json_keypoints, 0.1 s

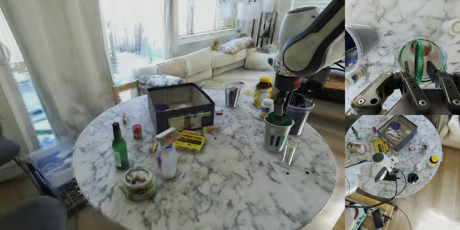R 414 -205 142, 4 -17 -98, -20 96 -18, 38. Camera 121 506 497, 70 -54 -46, -62 -79 -2
{"arm": {"points": [409.5, -184.4, 260.2, 420.1, -232.8, 147.2, 408.5, -177.0, 137.0]}}

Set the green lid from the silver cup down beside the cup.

{"arm": {"points": [404.6, -177.3, 262.6, 413.5, -223.9, 148.6, 402.0, -167.6, 139.5]}}
